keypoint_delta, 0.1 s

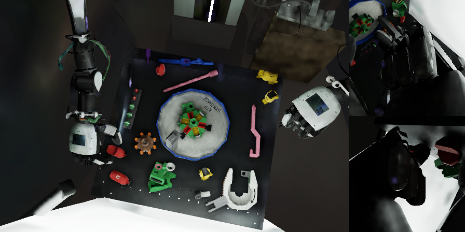R -185 1155 193, 71 64 -29, 38 0 93, 44, tips 18 106 74, 20 37 80, 16 74 8, 35 72 0, 52 73 -14. L 321 978 247, -39 89 23, -77 -17 -62, 28, tips 33 -95 68, 30 -40 70, 21 -72 11, 36 -69 -3, 50 -67 -14. Camera 1182, 0 97 25, 100 0 0

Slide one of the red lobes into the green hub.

R506506497502499504499498495t500500500i500500500 L500500500496499496504501503t500500500i500500500
